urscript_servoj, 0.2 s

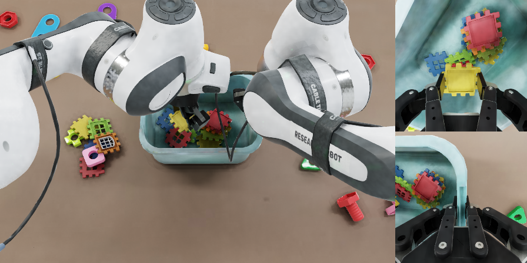R joints 15 9 12 -117 5 129 22, 507 -110 100, -1 12 -99, 6 -99 -12, 14. L joints -25 16 -16 -108 2 123 11, 494 42 92, -3 -4 -100, -75 -66 4, 50. Camera 150 0 856, 38 2 -93, 6 -100 1
servoj([0.2679, 0.1500, 0.2175, -2.0488, 0.0920, 2.2432, 0.3868]) # right
rq_move(214) # right
servoj([-0.4301, 0.2735, -0.2832, -1.8904, 0.0301, 2.1465, 0.1839]) # left
rq_move(109) # left

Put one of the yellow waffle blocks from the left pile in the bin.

rq_move(255) # right
servoj([-0.4454, 0.2695, -0.2728, -1.9025, 0.0784, 2.1552, 0.1429]) # left
rq_move(51) # left
